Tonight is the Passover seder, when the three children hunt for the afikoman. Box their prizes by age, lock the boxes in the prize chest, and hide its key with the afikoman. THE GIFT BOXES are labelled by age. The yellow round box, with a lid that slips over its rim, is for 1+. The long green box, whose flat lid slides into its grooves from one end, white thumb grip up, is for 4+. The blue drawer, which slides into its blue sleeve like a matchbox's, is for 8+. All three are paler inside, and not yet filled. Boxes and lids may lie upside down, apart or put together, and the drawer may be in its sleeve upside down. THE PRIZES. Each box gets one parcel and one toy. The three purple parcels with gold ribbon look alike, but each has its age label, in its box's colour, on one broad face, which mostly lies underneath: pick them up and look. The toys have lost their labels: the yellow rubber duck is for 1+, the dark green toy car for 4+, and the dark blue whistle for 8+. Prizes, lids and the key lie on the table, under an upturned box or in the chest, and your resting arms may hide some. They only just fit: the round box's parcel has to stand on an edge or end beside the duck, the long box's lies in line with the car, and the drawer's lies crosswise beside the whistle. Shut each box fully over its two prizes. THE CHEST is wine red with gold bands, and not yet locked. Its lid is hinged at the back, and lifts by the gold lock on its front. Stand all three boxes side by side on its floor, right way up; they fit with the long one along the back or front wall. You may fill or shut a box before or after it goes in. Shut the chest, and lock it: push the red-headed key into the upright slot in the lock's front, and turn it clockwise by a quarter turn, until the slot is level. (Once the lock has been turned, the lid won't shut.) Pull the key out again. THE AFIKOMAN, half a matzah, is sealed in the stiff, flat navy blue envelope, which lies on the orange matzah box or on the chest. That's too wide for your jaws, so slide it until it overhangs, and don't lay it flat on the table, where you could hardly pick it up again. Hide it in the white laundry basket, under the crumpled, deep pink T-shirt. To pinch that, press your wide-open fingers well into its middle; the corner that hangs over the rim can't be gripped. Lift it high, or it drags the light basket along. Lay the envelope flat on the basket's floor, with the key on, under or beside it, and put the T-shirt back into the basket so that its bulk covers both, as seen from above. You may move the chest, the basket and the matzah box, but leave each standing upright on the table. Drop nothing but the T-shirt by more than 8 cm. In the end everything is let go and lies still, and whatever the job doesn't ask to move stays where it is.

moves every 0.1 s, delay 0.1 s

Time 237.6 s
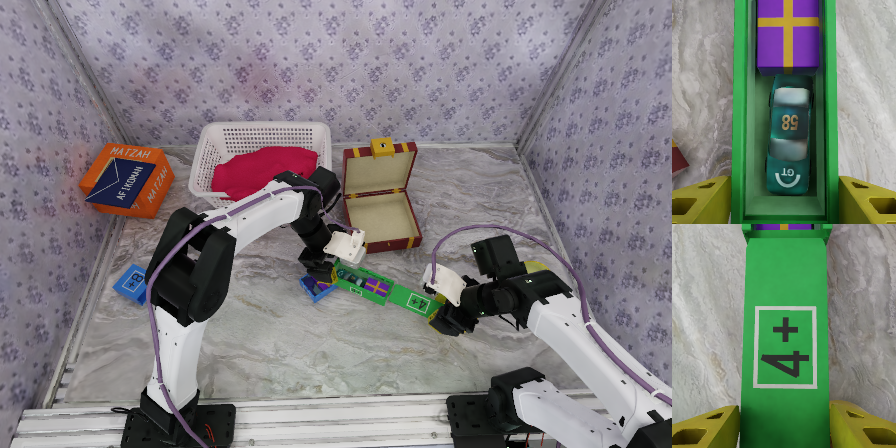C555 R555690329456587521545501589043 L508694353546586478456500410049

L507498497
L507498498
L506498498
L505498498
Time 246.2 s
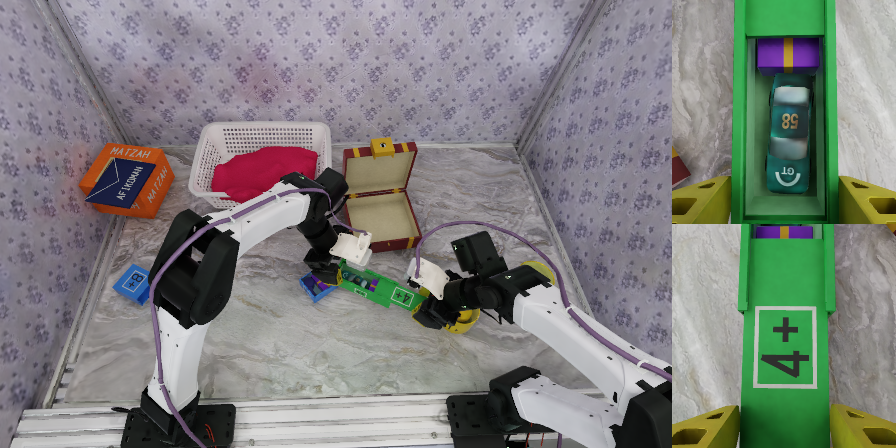C555 R547692333452585522544501590043 L511693352544587479457500410049

R479493513 L503498499
R480494511501500499490 L503498499
R486494508 L503498499
R492494506 L503499499
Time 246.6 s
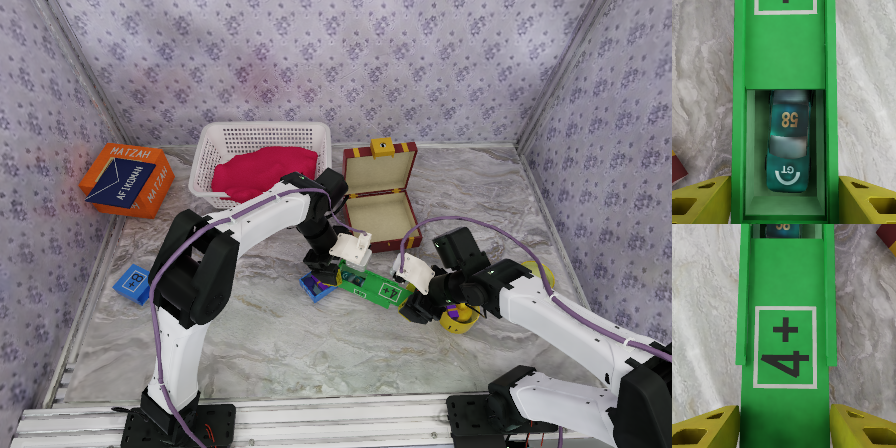C555 R541692336453585522544501590043 L510693351543588478456499410049

R497495503 L502499500
R498495503 L502499500
R498495503 L502499500
R498495503 L502499500
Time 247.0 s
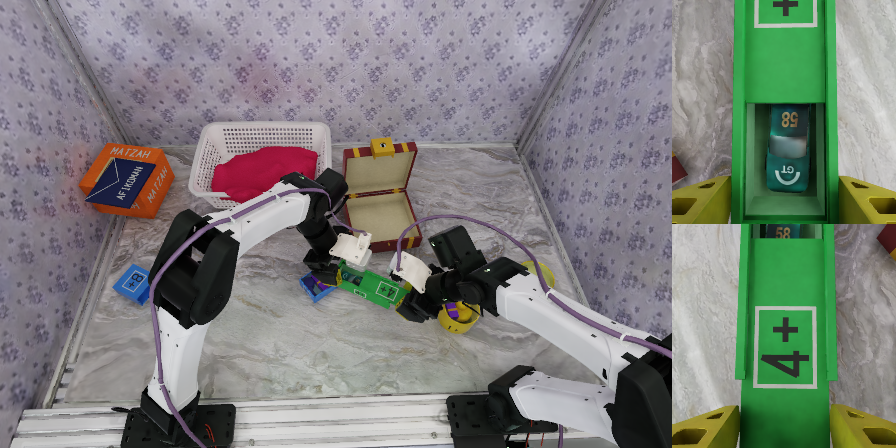C555 R539692337453585522544501590043 L510693351544587478456499410049

R499496503
R500497502
R500497501
R500498501
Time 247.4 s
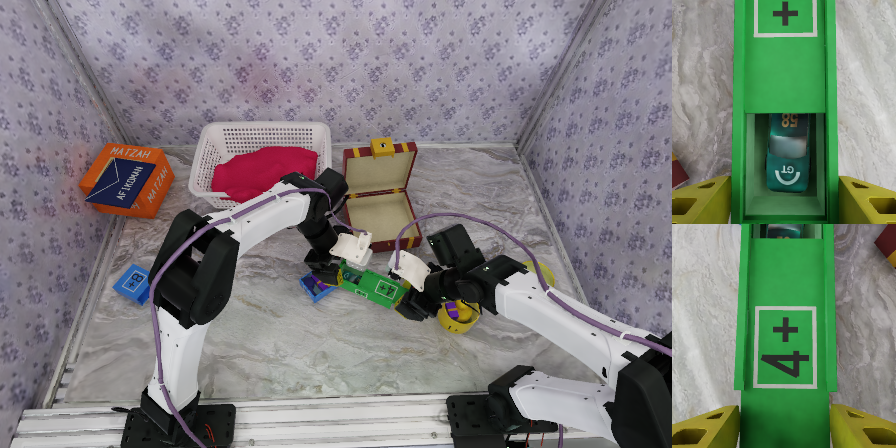C555 R539691337453586522544501590043 L511693351545587478456499410049

hold
hold
hold
R500499501500500500514
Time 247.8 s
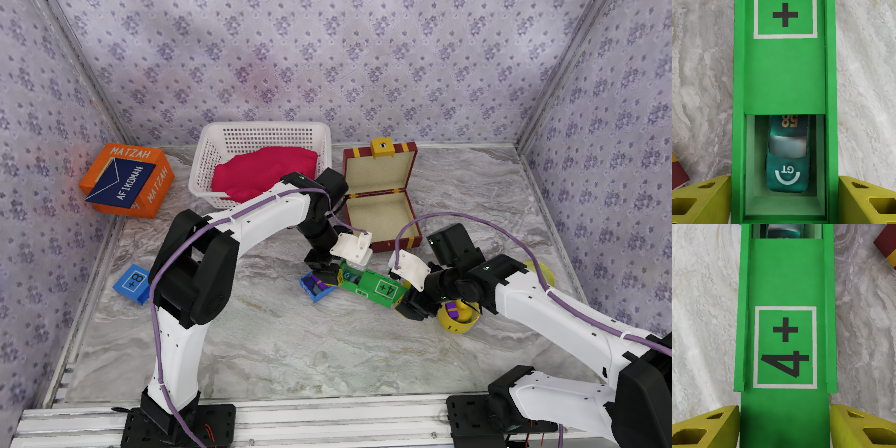C555 R539691337453586522544501590043 L511693351545586478456500410049

R500499501500500500509
R500499501500500500506
L497502501
L496503500
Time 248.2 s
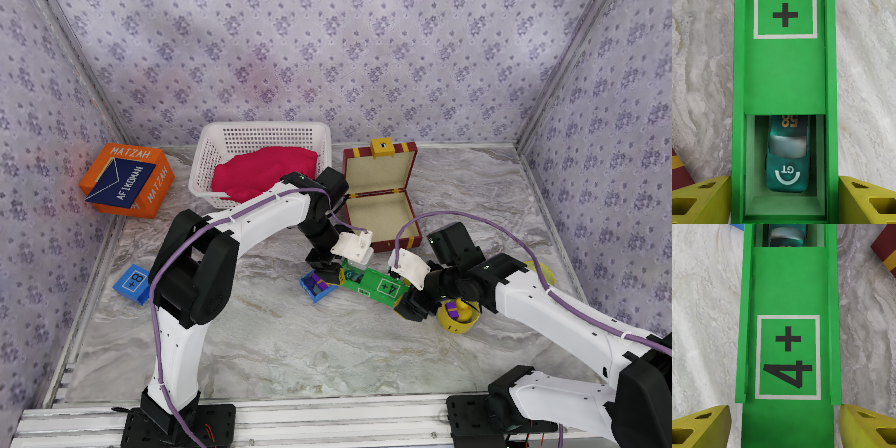C555 R539690338453585523544500590052 L512692351547585478456501410049

L496503500
L496503500
R508500492501498504500 L496503500
R515500485503496507500 L496503500
R524501479504496510500 L496503500
R528502475504496510500 L496503500
R526504478503498509500 L497502499
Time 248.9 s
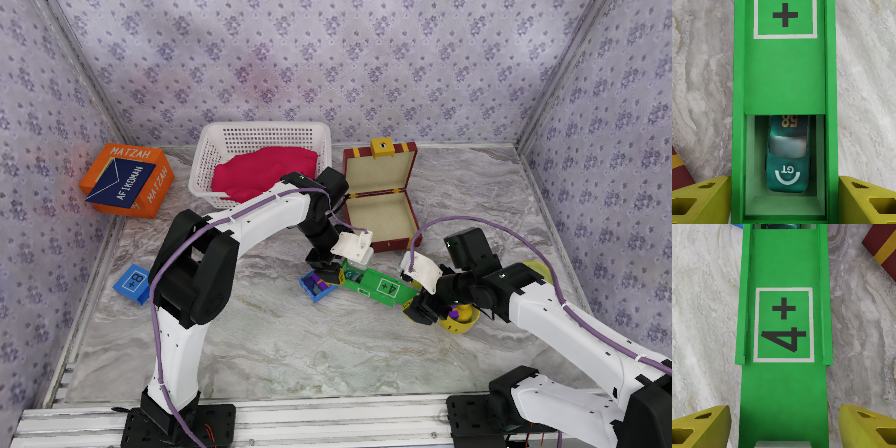C555 R544689336448582526545500589052 L512692351547586478456501410049

R523506480503499507500 L497502499
R513507483501498505500 L498501498
R504507486499496503500 L498501498
R498506488498495503500 L499501498
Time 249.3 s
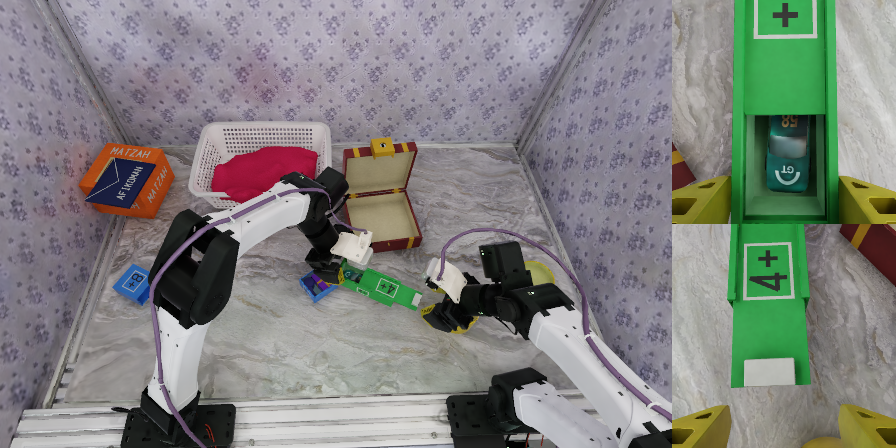C555 R552689333445577532548498588052 L512692352546586479456501410049

R498507490498496502500 L499501498
R499507491498498502500 L499501498
R500508491498498501500
R500506493
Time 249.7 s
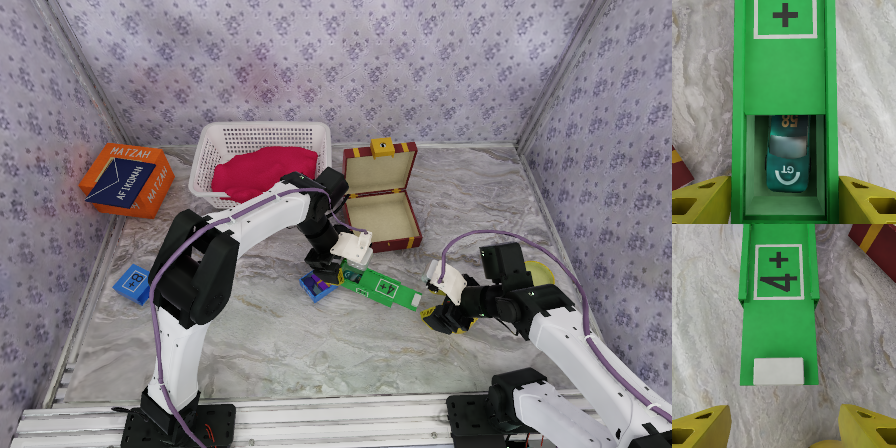C555 R551689332443577530545499589052 L511693352545586478456501410049

R500503495
R500500498
hold
hold
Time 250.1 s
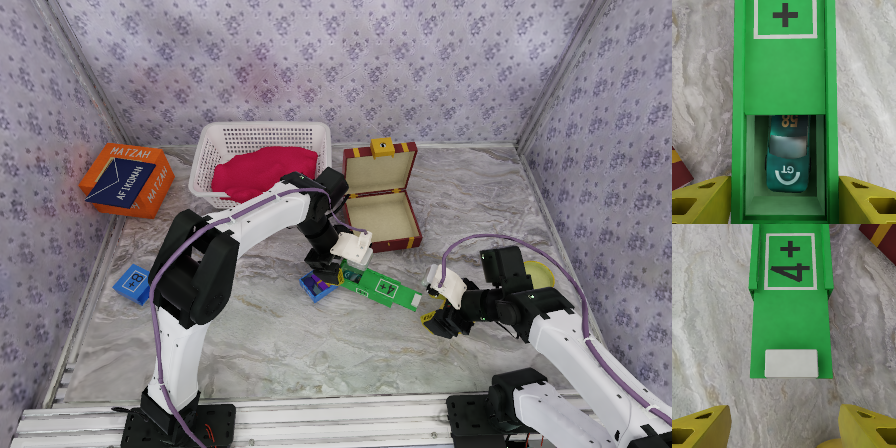C555 R551690331442576528544500590052 L511693351545586478456500410049

hold
hold
R500500502500501500460
R501499505501502500460
R491498513502503501477
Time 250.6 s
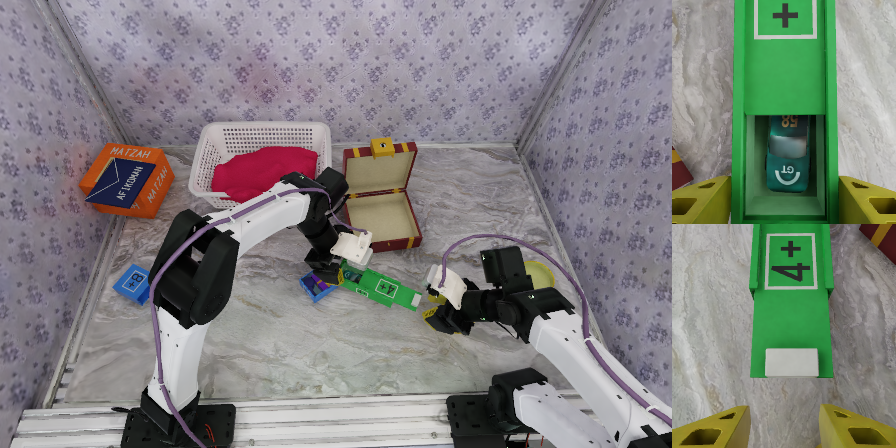C555 R552690331442576528544500590033 L511693351545586478456500410049

R482497522503504502500
R472498527503504501500
R466497531503504501500
R470494530504505500500
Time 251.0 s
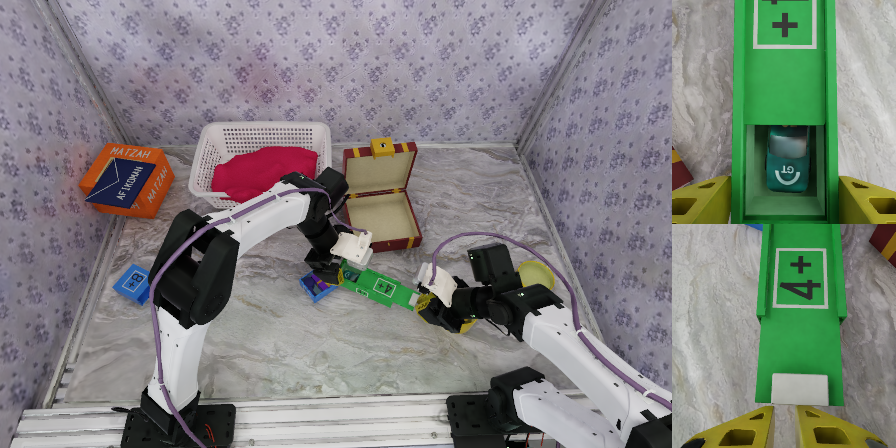C555 R546692331441577525542503591008 L511693351545587478456500410049

R474488532507505501500
R478483532508505501500
R479485529507504501500
R485487525507504501500
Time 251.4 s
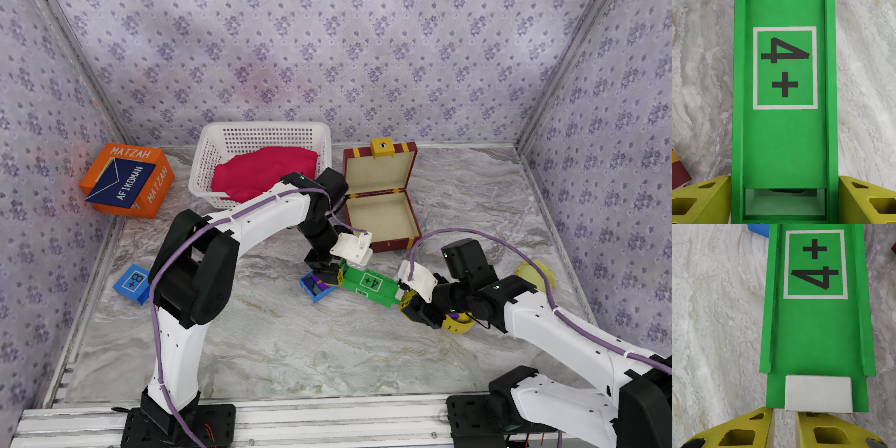C555 R539694334441578522541505591008 L511693351545587478456500410049

R490487522507504501500
R493487520507504501500
R493487519507504501500
R503485509505502500500
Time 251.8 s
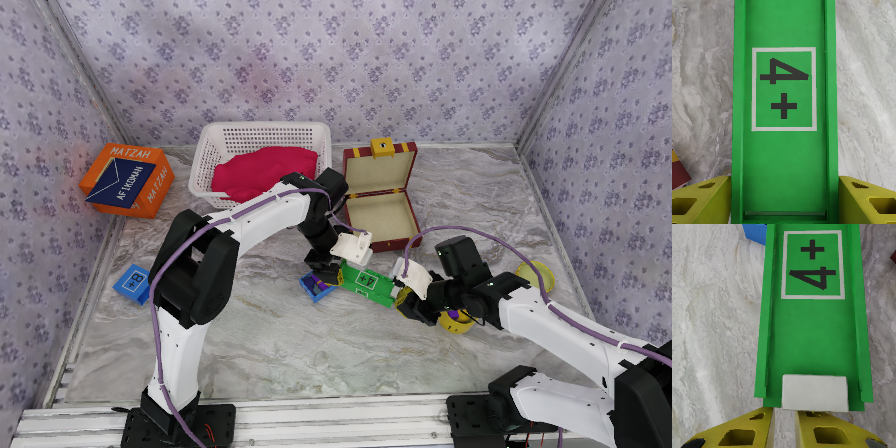C555 R537694335442578523542505591008 L511693351545587478456500410049

R513483500503501500500
R520479499504502500500
R522477497505502501500
R513483497503500501500
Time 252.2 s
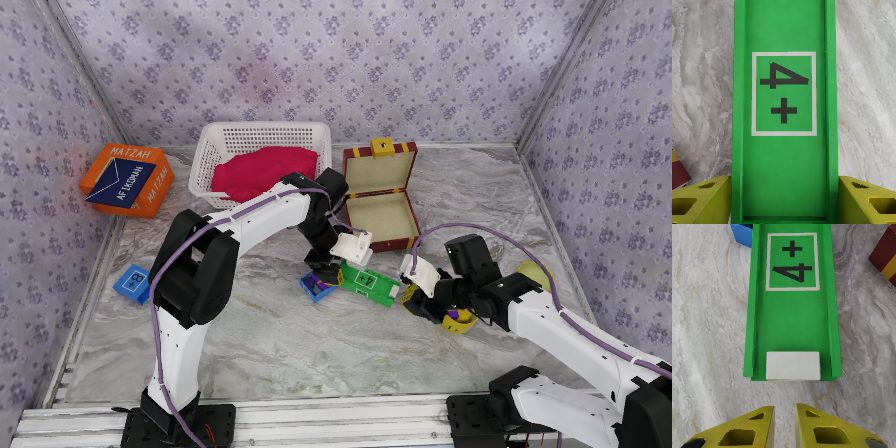C555 R541690336442577528545502589008 L511693351545587478456500410049

R505489497
R500494498
R499494499
R499493501
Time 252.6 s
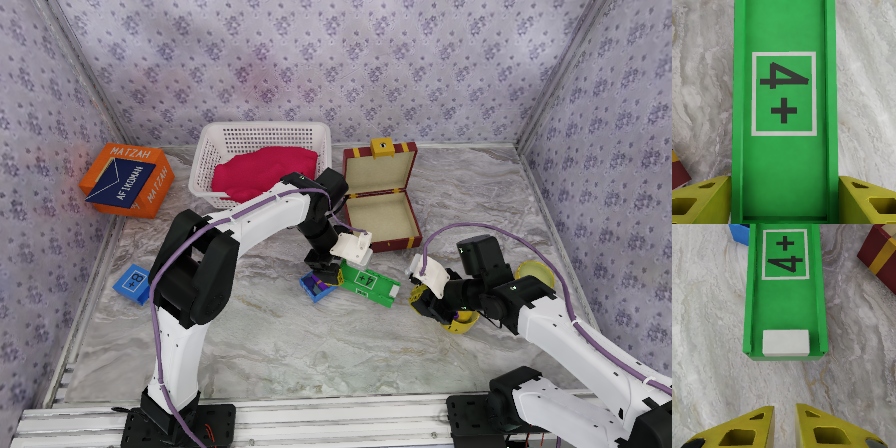C555 R544688335442577529545501589008 L511693351545587478456500410049

R499494502
R499496501
hold
hold
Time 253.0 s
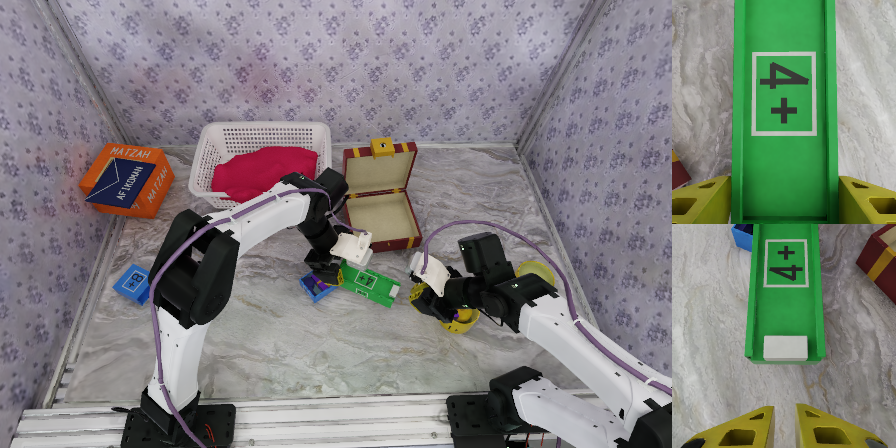C555 R543687335441576528544500590008 L511693351545587478456500410049

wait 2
R494500506503500503500
R488500511506500507500
R486504513507500509500
R486512511506501509500
R486517508502502507500
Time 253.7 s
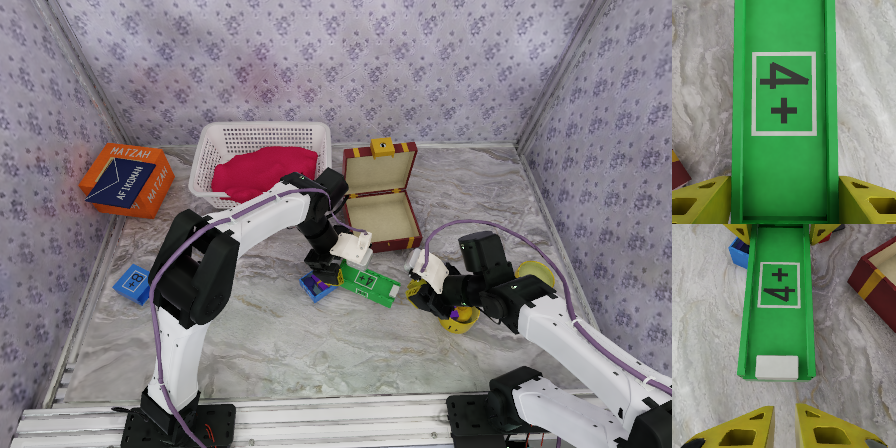C555 R542685337438572532544498590008 L511693351545587478456500410049

R484515508501502506500
R481510507500501504500
R481509506499501502500
R487508504
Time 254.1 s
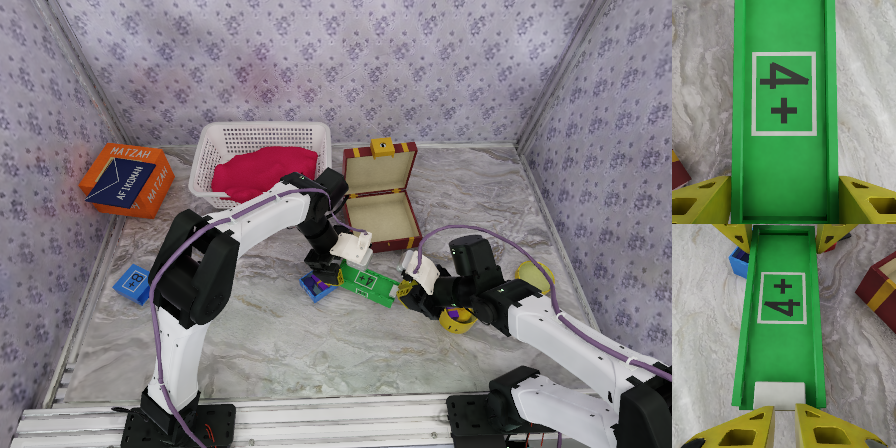C555 R537689339434569531543500590008 L511693351545587478456500410049

R494506506
R497503506501503501500 L503497501
R498503506502503501500 L504496501
R498503506502503501500 L504496501
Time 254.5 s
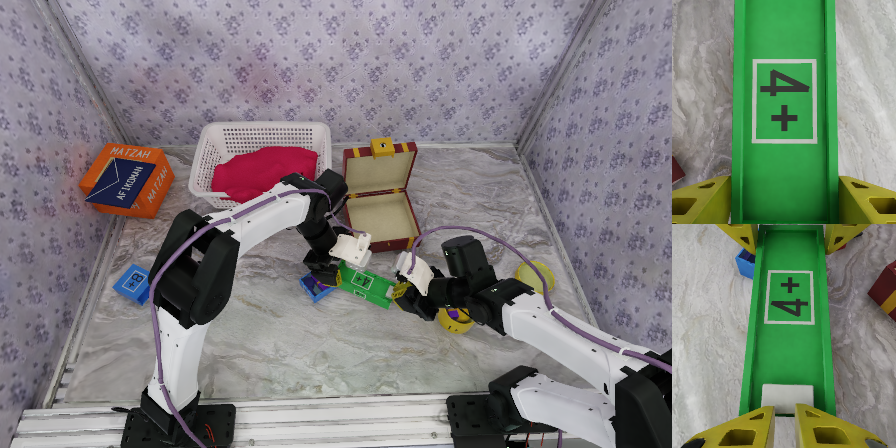C555 R535691338434569529542502591008 L510694351543587478456499410049

R498503506502503500500 L504497501
R498504505 L504496501
R499504503 L505496500
R500503502 L506496499
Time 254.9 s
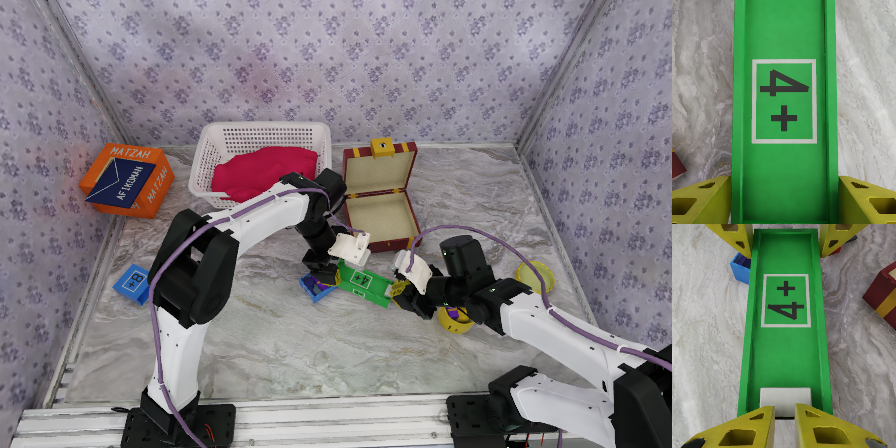C555 R534691340434569531544501590008 L510694352543588479457499410049

R501502501 L506496498500501497490
R501502500 L506496498499501497490
R501502500 L506496498499501497490
R501502500 L506496498499501497490
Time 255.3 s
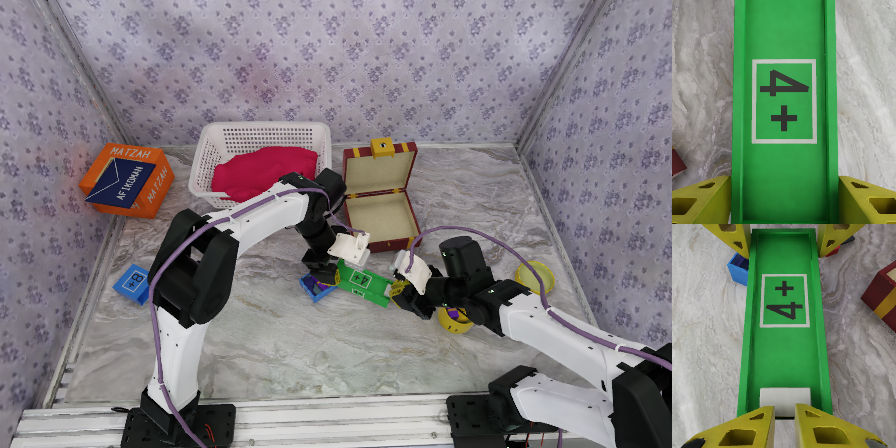C555 R534691340434568532544500590008 L509694352543588479457499410049

R501502500 L506496498499501497490
R501501500 L506496498499501497490
L506496498499501497490
L506496498499501497490
L506496498499501497490
L505496498499501497490
L505496498499501497490
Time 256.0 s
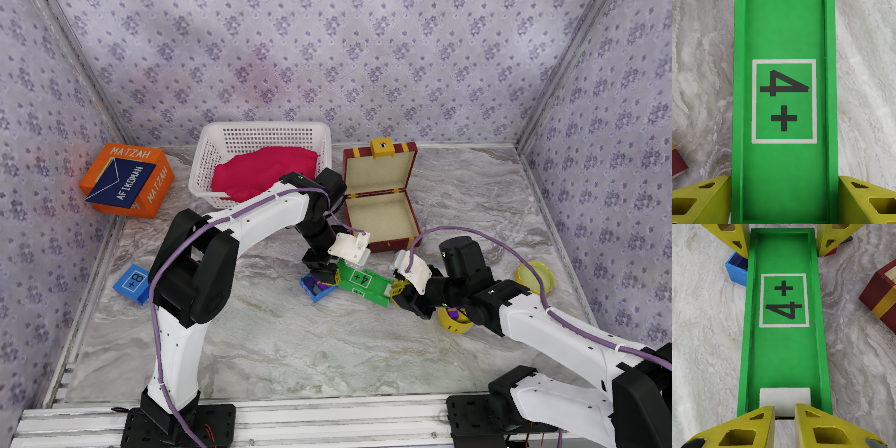C555 R534691340435568533545500589008 L510694352543588479457499409049

L505496498499501497490
R509500491498497501500 L505497497499501497490
R517499482497495501500 L504497497499501497490
R523496481498496502500 L504497497499501497490
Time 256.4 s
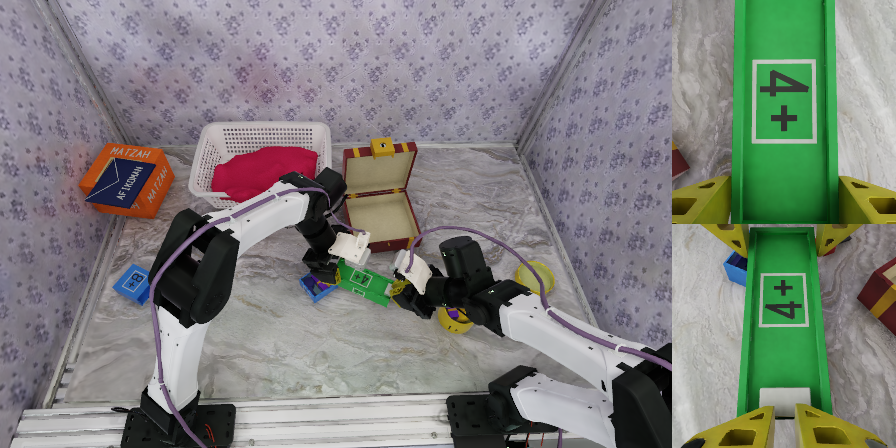C555 R535691340435568533545499589008 L510694352543588479457499409049

R526496482498498501500 L501499497
R517500483496497500500 L496502500
R508503483495496500500 L491505504502499504490
R501504483495494501500 L488507507503498506490
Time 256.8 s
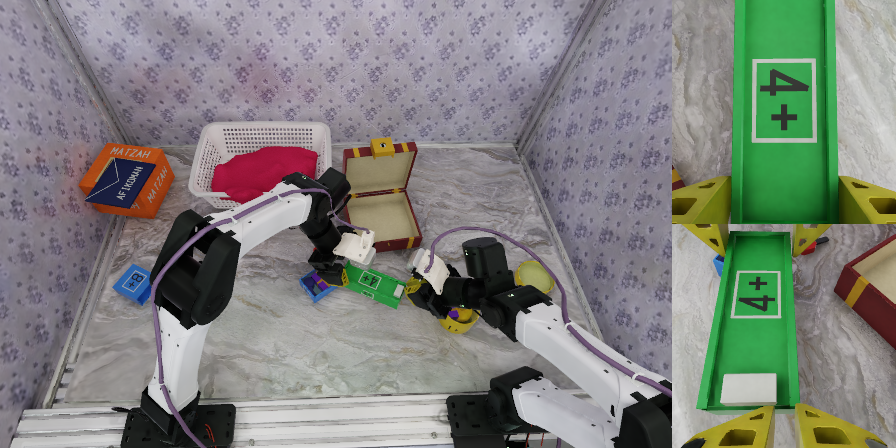C555 R542688340435566537547497588008 L514691350549583475455500411049

R500502484495495501500 L487508508504498506490
R499501485496495502500 L487508508504498507490
R500500486496496502500 L488508508504498507490
R500500489496497502500 L488507507504498506490
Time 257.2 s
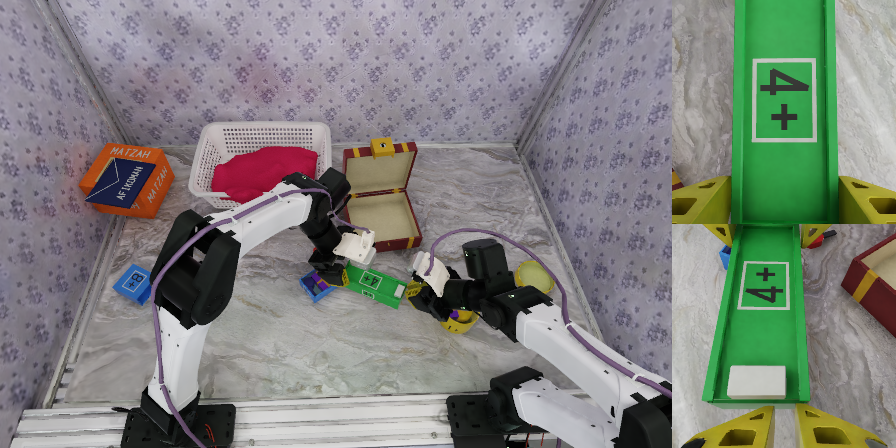C555 R542689339434567535546498589008 L514691350550583475455500411049

R500501491497498501500 L490507505503499506490
R499502494497498500500 L492506504502499505490
R500501497 L493504502502499503490
L495503501
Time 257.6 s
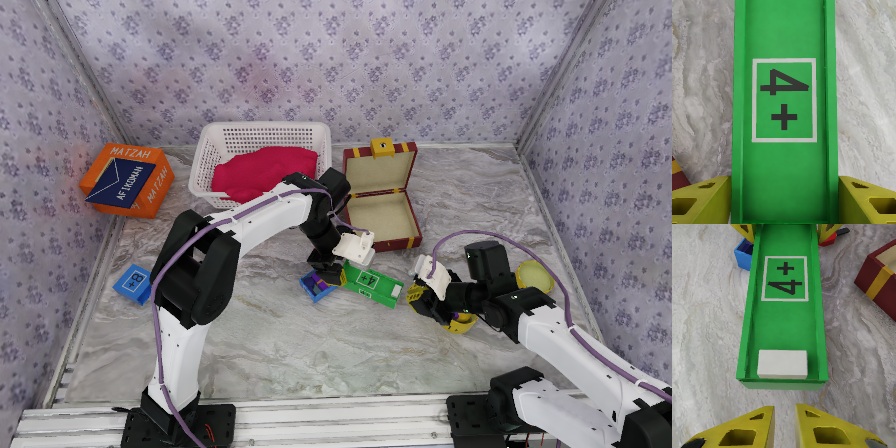C555 R542689336433567532543501590008 L513692351546586477456500410049

L497502500
R500498502 L499497502
R500498502 L501496502
R500498502 L501496502
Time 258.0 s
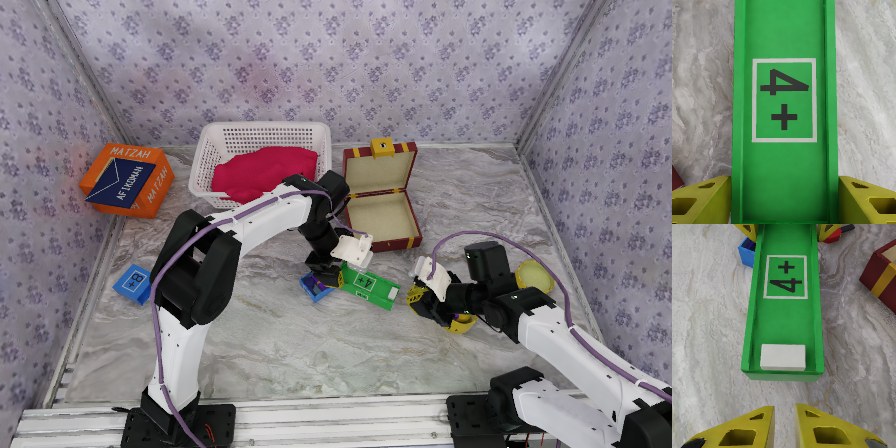C555 R542689335433567531543502590008 L511694350544587477456499410049

R500498502 L501496501
R500498502 L501496500
R500498502 L501497500
R500498502
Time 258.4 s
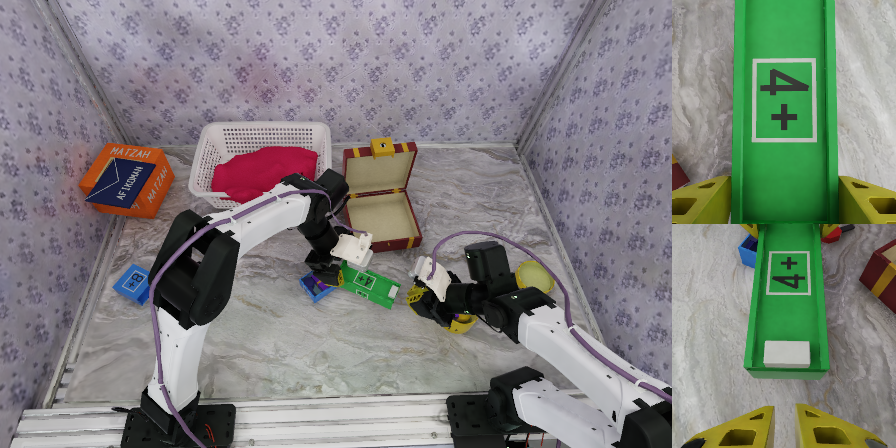C555 R542689335433567531543502590008 L512693351545587478456500410049

R500498502
R500498502
R500498502
R514500500493509495500 L503496510498491502490
R529502497485518490500 L506491520497483504490
R549495500478530485500 L515482543497470504490
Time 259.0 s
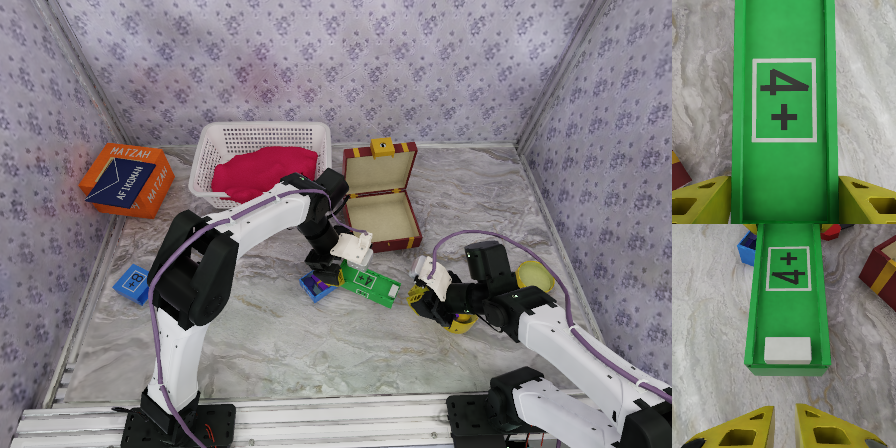C555 R544689336435569531545503589008 L512692352546587479458500409049

R564491501474539481500 L522478561498461504490
R572486503472544479500 L525496570496457503490
R575486501470546478500 L523518570493456503490
R572488500470544479500 L517536556492463503490
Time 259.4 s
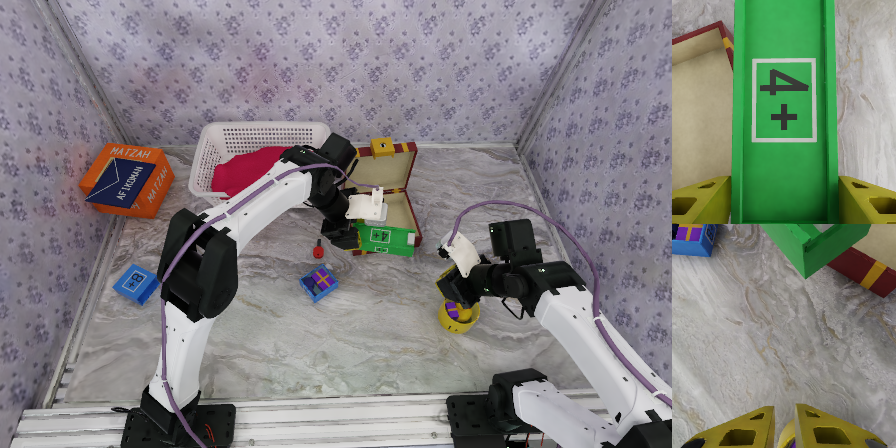C555 R560680342459583538575507566008 L520680370553585499489506401049

R568489499471541480500 L515539548495471502490
R553492499478532485500 L510535531498482502490
R539495500484523489500 L508531522500490501490
R523501495489514493500 L506523516501494500490
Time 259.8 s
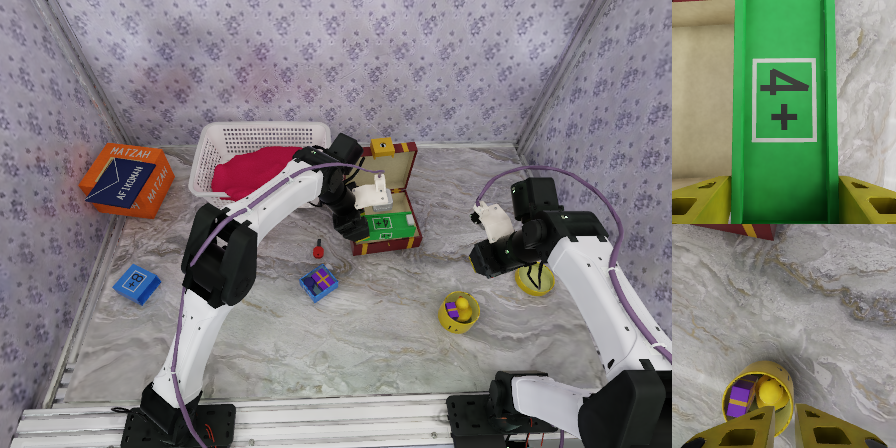C555 R578673348485594530594504534008 L522688379550587505512499401049

R514504493492509495500 L505521513501496501490
R508505492494506496500 L504523511500496502490
R507505493495504497500 L503523510500496502490
R506504495496504497500 L503523510500496502490
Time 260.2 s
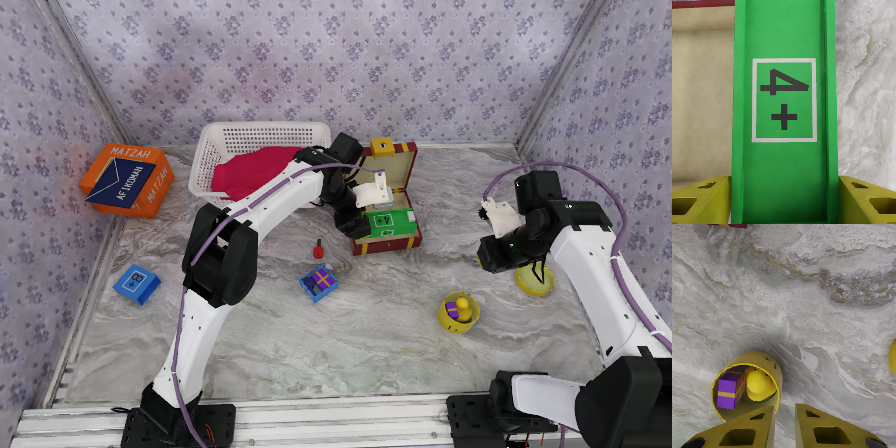C555 R581673348490596527596502527008 L523688381551586507514500401049

R506504495496503497500 L503523510500497502490
R505504496497503498500 L502522507499497502490
R503503498498502499500 L501515504
R502501499 L501505503
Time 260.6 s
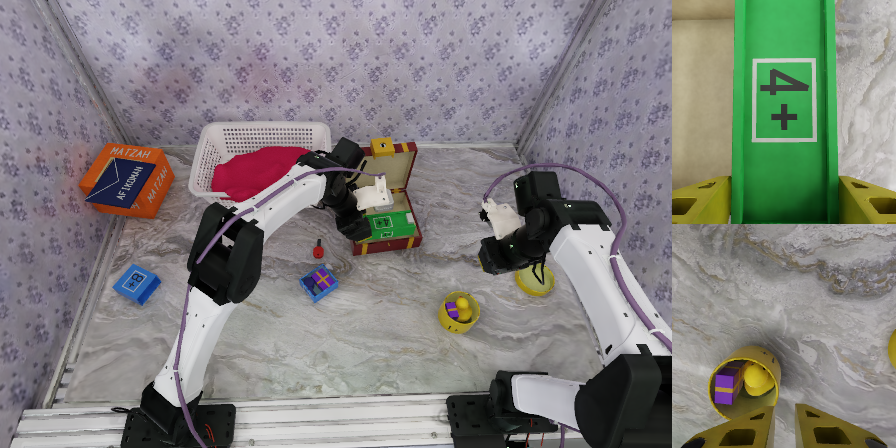C555 R582673347492597524597502525008 L523693382549587507516499401049

L501497502
L501496500
L500497499
L500497499
